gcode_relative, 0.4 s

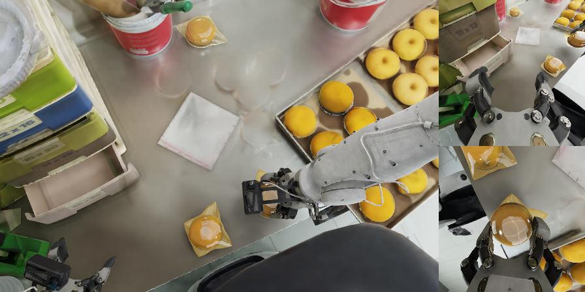R 281 -148 66, 15 39 -91, 94 -34 0, 79. L 329 247 178, 68 -62 -40, -67 -74 -1, 91. Camera 197 23 1001, 26 -12 -96, -42 -91 0

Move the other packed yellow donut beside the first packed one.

T1 G91 G1 X-0.3 Y40.9 Z2.9 A0.4 B0.1 C3.8 S75.7
